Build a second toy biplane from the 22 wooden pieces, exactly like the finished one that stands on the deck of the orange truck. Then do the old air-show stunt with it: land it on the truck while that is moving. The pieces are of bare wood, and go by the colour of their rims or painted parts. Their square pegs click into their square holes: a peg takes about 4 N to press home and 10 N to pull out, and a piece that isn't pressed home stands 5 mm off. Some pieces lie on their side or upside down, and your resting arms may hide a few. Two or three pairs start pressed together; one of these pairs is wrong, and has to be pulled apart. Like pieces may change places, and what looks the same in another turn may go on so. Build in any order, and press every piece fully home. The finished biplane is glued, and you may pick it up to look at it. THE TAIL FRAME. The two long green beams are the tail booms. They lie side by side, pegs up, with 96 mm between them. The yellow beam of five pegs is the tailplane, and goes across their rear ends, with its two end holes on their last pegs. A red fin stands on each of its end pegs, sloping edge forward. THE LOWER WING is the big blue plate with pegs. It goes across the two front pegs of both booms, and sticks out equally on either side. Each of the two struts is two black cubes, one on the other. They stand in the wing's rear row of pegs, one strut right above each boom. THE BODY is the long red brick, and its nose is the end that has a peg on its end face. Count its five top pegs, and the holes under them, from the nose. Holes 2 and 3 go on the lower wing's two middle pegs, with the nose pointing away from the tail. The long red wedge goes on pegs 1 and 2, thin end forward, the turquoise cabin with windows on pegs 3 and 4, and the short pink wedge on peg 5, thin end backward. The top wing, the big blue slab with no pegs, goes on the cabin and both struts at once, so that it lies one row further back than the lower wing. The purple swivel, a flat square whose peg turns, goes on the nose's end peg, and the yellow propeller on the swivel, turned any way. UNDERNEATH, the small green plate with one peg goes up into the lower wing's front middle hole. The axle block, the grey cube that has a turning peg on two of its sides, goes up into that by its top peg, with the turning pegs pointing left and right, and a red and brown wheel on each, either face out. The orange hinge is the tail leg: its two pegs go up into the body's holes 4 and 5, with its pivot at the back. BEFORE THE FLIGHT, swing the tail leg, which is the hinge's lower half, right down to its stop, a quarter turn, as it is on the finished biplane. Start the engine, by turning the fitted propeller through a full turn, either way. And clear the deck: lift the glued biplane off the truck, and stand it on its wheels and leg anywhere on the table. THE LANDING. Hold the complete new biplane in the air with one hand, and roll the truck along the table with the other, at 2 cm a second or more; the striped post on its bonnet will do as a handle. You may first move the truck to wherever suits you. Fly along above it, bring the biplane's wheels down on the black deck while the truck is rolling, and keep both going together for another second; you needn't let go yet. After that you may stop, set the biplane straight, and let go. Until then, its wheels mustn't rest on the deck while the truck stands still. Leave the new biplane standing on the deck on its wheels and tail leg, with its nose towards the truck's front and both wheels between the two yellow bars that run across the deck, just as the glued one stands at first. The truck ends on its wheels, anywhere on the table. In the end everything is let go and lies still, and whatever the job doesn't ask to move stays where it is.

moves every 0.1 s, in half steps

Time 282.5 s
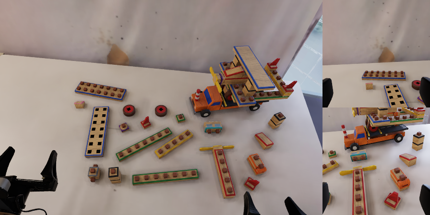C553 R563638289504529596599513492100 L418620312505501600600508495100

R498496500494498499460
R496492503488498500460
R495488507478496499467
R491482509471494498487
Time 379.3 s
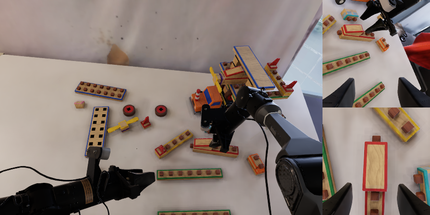C553 R541660342474597502515502599048 L490625299581541542557430458049

L489420536526470468500
L460452550522460483500
L445478554520456495500
L434510547514456512500
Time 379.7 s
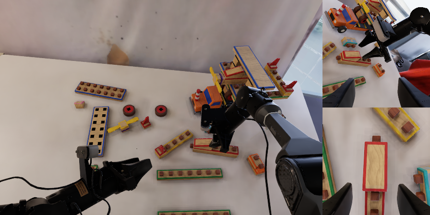C553 R541660342474597502515502599048 L487620305574530560559429462049

L427530544509458521500
L444526532507470519500
L444536522503474524500
L444546516502476528500
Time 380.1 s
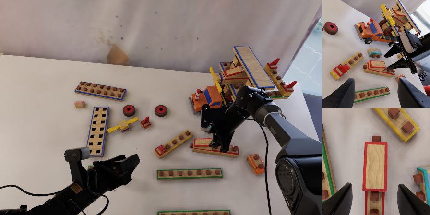C553 R541660342474597502515502599048 L478625309560536571572436472049

L451542513502480526500
L447548511500482528500
L447554509501484534500
L452546507500488530500
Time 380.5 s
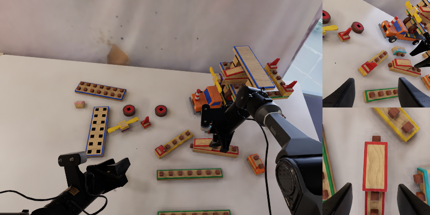C553 R541660342474597502515502599048 L470634310547546575583448481049

L450552505500488532500
L448558501499490534500
L454548502500492530500
L452554501501494534500
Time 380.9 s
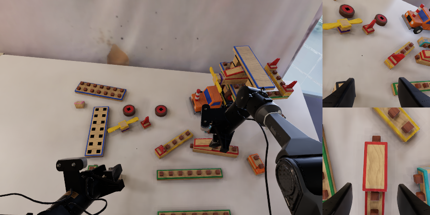C553 R541660342474597502515502599048 L463643310535555576591462486049

L450560501501496536500
L454556500500496532500
L450556501500496532500
L444558502499496534500
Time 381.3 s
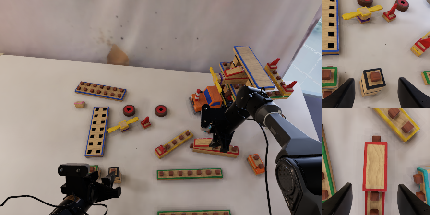C553 R541660342474597502515502599048 L456654309523563575597480487049

L444552502498496531500
L446544503498494527500
L452538505499492520500
L460532503498492516500
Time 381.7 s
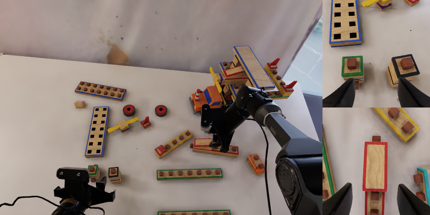C553 R541660342474597502515502599048 L448662308511567573599495490049

L466526505498494512500
L475518506499496510500
L479514507501496506500
L483512508500494502500
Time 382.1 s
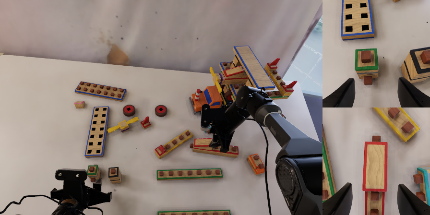C553 R541660342474597502515502599048 L444666308505570572600500494049

L485510508500494500500
L487510508500494500500
L487510508500494500500
L487508508500494500500
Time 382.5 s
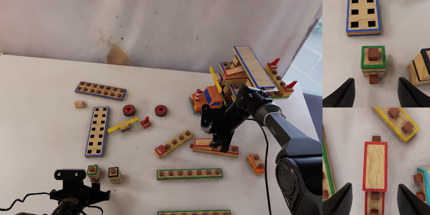C553 R541660342474597502515502599048 L442668309502571571600500498049

L491504507
L495500505
L497498505
L497496505
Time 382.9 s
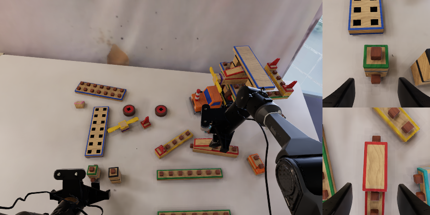C553 R541660342474597502515502599048 L441669309501571570600499499049

L497496505
L497496505
L497496505
L499496504
L499496504
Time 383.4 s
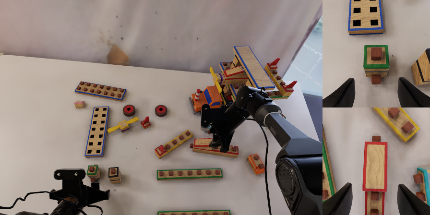C553 R541660342474597502515502599048 L441669309501571570600500499049

L498496502
L498498502
hold
hold
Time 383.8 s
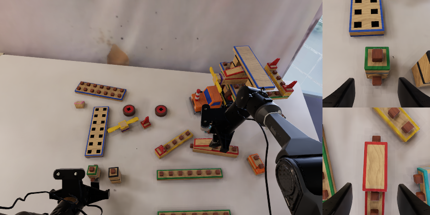C553 R541660342474597502515502599048 L441669310501571571600500499049

hold
L500510514
L502520526502502502500
L503520522
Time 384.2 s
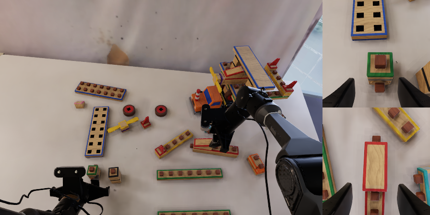C553 R541660342474597502515502599048 L440670313500569572600501499049

L509522519
L505522520
L503524520
L506520515
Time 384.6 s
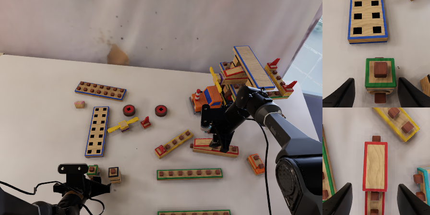C553 R541660342474597502515502599048 L440673316500569572600501499049

L508516513
L506514511
L506514513
L508512515
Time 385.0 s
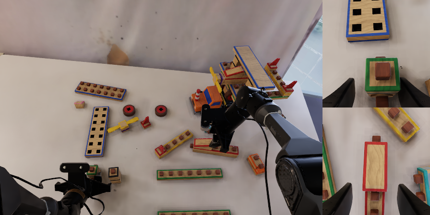C553 R541660342474597502515502599048 L440676317500571571600502498049

L508508517
L510504513
L507500509
L507500507
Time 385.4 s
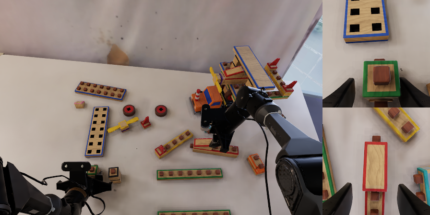C553 R541660342474597502515502599048 L440677318500571571600501498049

L507498505
L507498505
L507498505
L505498503
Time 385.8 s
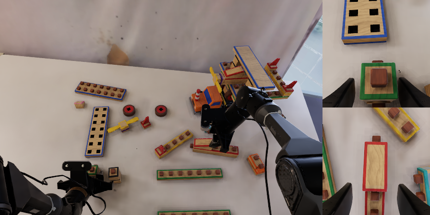C553 R541660342474597502515502599048 L441677319501570571600501498049

hold
hold
hold
L500500500500500500460
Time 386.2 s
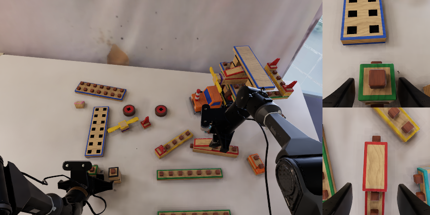C553 R541660342474597502515502599048 L441677319501570571600501498042

L500500500500500500460
L500500500500500500465
L500500500500500500470
L498486500500500500470
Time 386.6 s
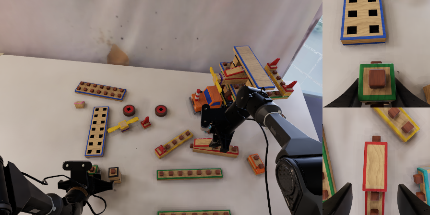C553 R541660342474597502515502599048 L441676319501570571600500498031

L498474498500500500470
L498456498
L497446496
L499462494
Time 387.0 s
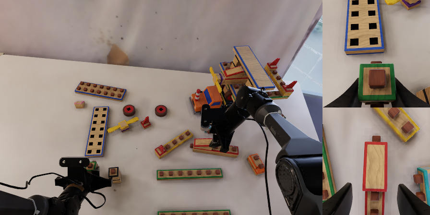C553 R541660342474597502515502599048 L441669319501569572600500498031

L497484494
L499498494
L505498495
L504498497
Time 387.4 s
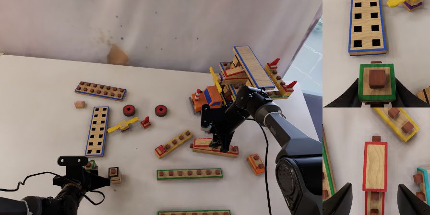C553 R541660342474597502515502599048 L441668319500570572600501499031

L506500497
L504500497
hold
hold
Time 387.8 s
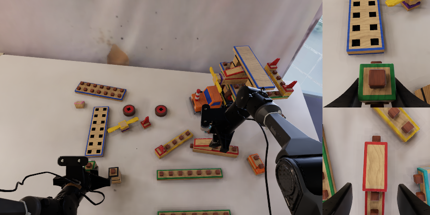C553 R541660342474597502515502599048 L441668319501570571600500498031

hold
hold
L505490520
L507480537
L518472546500494488490
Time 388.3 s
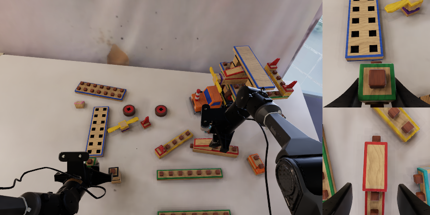C553 R541660342474597502515502599048 L442667321501570571600499499031

L526470545499490476490
L534470540497484466490
L535468536497482460490
L539466531496482456490
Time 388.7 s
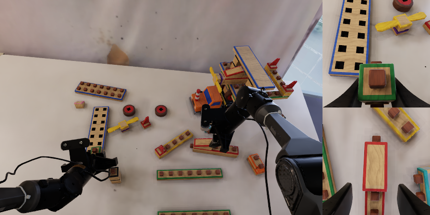C553 R541660342474597502515502599048 L448661329508570571598482507031

L536466527496480454490
L536466525495480452490
L536464525495480452490
L536460525496482454490
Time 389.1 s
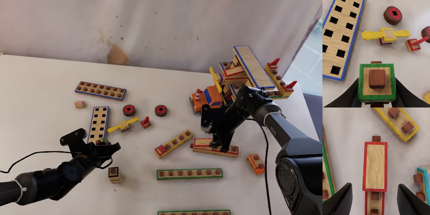C553 R541660342474597502515502599048 L453656333517569571588457520031

L536456525496484454490
L534454526496484454490
L532452526496484454490
L532450526494484454490
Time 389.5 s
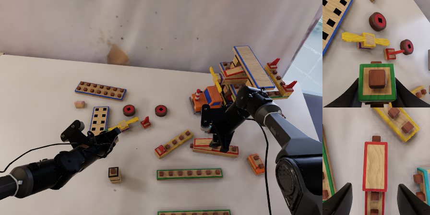C553 R541660342474597502515502599048 L459648338527565571572437530031

L532448528492484457490
L530450528490486457490
L528452528488484455490
L526456531486484454490
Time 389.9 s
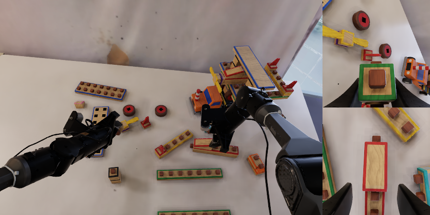C553 R541660342474597502515502599048 L463640343535561571552424539031

L527458533484484454490
L527464537482484456490
L527474539478484459490
L526482541474484459490
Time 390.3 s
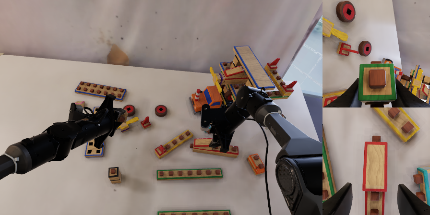C553 R541660342474597502515502599048 L467633350543557571527418550031

L524486543470484460490
L522494543469486464490
L518502546469486466490
L515512548467486468490
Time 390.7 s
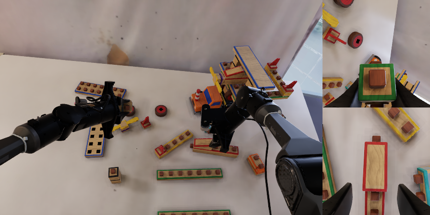C553 R541660342474597502515502599048 L471631357549558565505423564031

L511518553465486468490
L509526553463484469490
L507536554462486471490
L503544554462486475490
